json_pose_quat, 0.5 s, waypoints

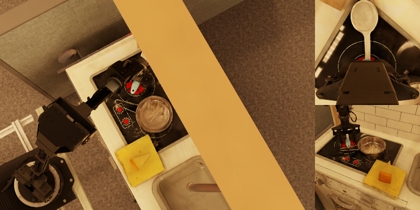R 343 132 14, -1 -1 -100, 61 -79 0, 38. Camera 273 -112 1296, 7 12 -99, 89 -46 0
{"arm": {"position": [0.343, 0.132, 0.014], "rotation": [0.002, 0.946, 0.325, -0.004], "gripper": 0.038}}

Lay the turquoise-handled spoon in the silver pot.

{"arm": {"rotation": [0.001, 0.946, 0.324, -0.004], "gripper": 0.000}}
